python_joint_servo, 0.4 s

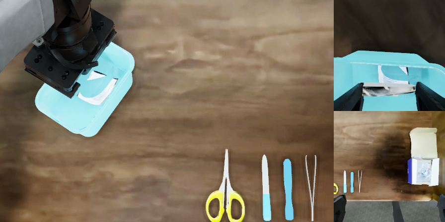R joints 15 75 92 -80 8 13, 275 -260 309, 46 -2 -89, -1 -100 2, 90. L joints -22 129 108 -70 -10 -82, 411 179 75, 5 18 -98, 87 -49 -4, 51. Camera 148 -2 700, 30 8 -95, 2 -100 -8
right.servo_j([0.259, 1.310, 1.604, -1.396, 0.137, 0.229])
right.gripper.move(0.090)
left.servo_j([-0.381, 2.246, 1.880, -1.224, -0.181, -1.437])
left.gripper.move(0.051)

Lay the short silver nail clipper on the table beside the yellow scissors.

left.servo_j([-0.384, 2.195, 1.897, -1.255, -0.170, -1.432])
left.gripper.move(0.045)
